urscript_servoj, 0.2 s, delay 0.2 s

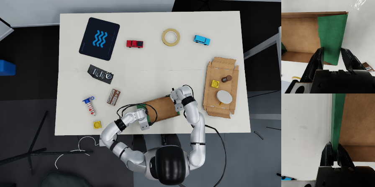R joints -97 -23 105 61 -40 -71 22, 323 -96 24, 0 -3 -100, -23 97 -3, 9. L joints -59 59 -53 -18 22 -20 -82, 231 102 54, 4 -8 -100, -24 97 -9, 42. Camera 224 109 1222, 11 0 -99, -4 -100 0
servoj([-1.6926, -0.4083, 1.8296, 1.0704, -0.7048, -1.2372, 0.3907]) # right
rq_move(227) # right
servoj([-1.0274, 1.0293, -0.9333, -0.3131, 0.3761, -0.3478, -1.4380]) # left
rq_move(120) # left

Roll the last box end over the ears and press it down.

rq_move(255) # right
servoj([-1.0285, 1.0191, -0.9420, -0.3099, 0.3886, -0.3418, -1.4504]) # left
rq_move(121) # left
